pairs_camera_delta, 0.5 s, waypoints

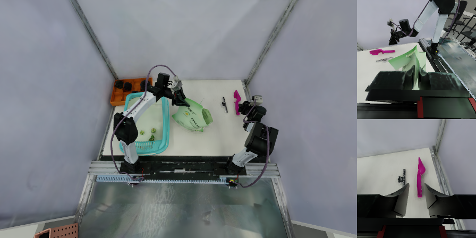R 466 -101 1004, 4 -76 65, 99 9 5, 44. L 57 -88 815, 93 34 -12, -35 79 -50, 9. Camera 970, -3 -49 -87

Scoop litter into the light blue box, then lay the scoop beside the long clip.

R: position x=+0 y=+0 z=-1 rotation rx=-0.2 ry=+0.1 rz=-0.3 grip=-1 | L: position x=+2 y=+3 z=+6 rotation rx=-0.3 ry=-3.0 rz=-0.7 grip=-9
